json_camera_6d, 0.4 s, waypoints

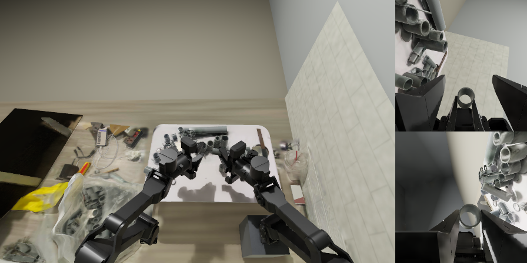R 92 84 831, -65 -49 58, -3 78 63, 23. L 17 72 841, 69 -44 57, 2 -78 -62, 57. Camera 914, -2 -54 -84
{"right": {"position": [0.092, 0.084, 0.831], "rotation": [0.758, -0.394, 0.519, -0.026, 0.778, 0.628], "gripper": 0.023}, "left": {"position": [0.017, 0.072, 0.841], "rotation": [-0.723, -0.442, 0.531, 0.018, -0.780, -0.625], "gripper": 0.057}}

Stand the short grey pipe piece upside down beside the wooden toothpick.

{"right": {"position": [0.092, 0.084, 0.831], "rotation": [0.758, -0.394, 0.519, -0.026, 0.778, 0.628], "gripper": 0.019}, "left": {"position": [0.019, 0.075, 0.839], "rotation": [-0.712, -0.443, 0.545, 0.009, -0.782, -0.623], "gripper": 0.057}}
